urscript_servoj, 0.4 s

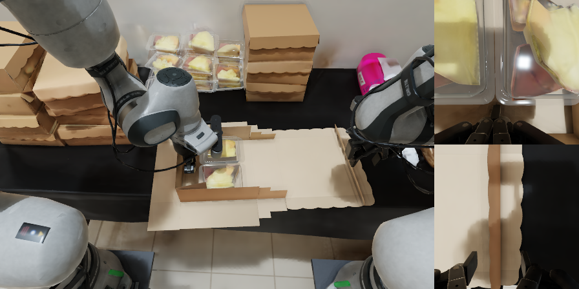R joints 7 -6 -19 -169 -8 162 -10, 321 -368 78, 0 0 -100, 8 -100 0, 60. L joints -6 15 -19 -156 28 170 33, 326 113 18, 0 -1 -100, -100 -8 0, 0. Camera -101 -5 724, 59 5 -81, 5 -100 -3
servoj([0.1194, -0.1119, -0.3326, -2.9475, -0.1409, 2.8339, -0.1739]) # right
rq_move(82) # right
servoj([-0.1027, 0.2672, -0.3243, -2.7314, 0.4965, 2.9622, 0.5738]) # left
rq_move(255) # left

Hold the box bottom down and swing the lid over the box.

servoj([0.1492, -0.0236, -0.3309, -2.9424, -0.0612, 2.9152, -0.2142]) # right
rq_move(83) # right
servoj([-0.1031, 0.2601, -0.3196, -2.7368, 0.5011, 2.9622, 0.5736]) # left
